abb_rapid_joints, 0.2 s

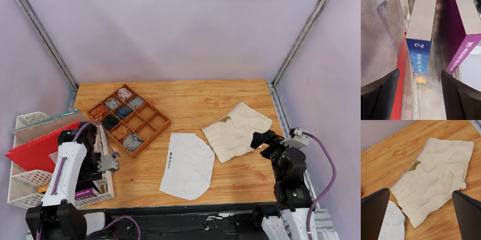R joints -1 31 36 -20 8 25, 263 -317 251, 96 -14 -25, -23 -90 -38, 87. L joints 4 77 66 -87 -14 81, 170 394 166, -16 23 -96, -97 -23 11, 52. Camera -90 32 979, 52 -4 -85, -4 -100 2
T_ROB_R: MoveAbsJ [-0.5,31.1,35.9,-19.5,7.6,25.4], vmax, fine, tool0;
T_ROB_R: g_MoveTo 87.4;
T_ROB_L: MoveAbsJ [4.0,77.0,65.5,-86.5,-14.5,80.7], vmax, fine, tool0;
T_ROB_L: g_MoveTo 52.4;

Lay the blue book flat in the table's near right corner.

T_ROB_L: MoveAbsJ [4.0,76.7,64.8,-85.5,-14.4,80.8], vmax, fine, tool0;
T_ROB_L: g_MoveTo 52.2;
